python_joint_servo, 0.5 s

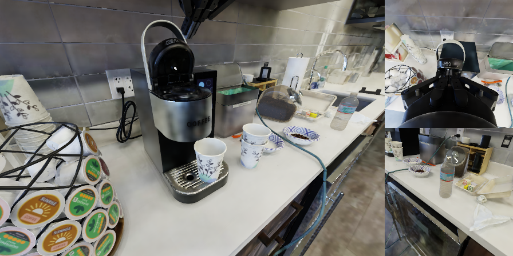R joints -151 -71 67 -127 -105 17, 635 424 429, 68 7 -73, 10 -100 0, 1. Camera 343 615 397, 73 -49 -47, -56 -83 0
arm.servo_j([-2.642, -1.240, 1.169, -2.212, -1.841, 0.300])
arm.gripper.move(0.001)

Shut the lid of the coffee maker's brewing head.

arm.servo_j([-2.672, -1.074, 0.814, -1.967, -1.813, 0.300])
arm.gripper.move(0.000)
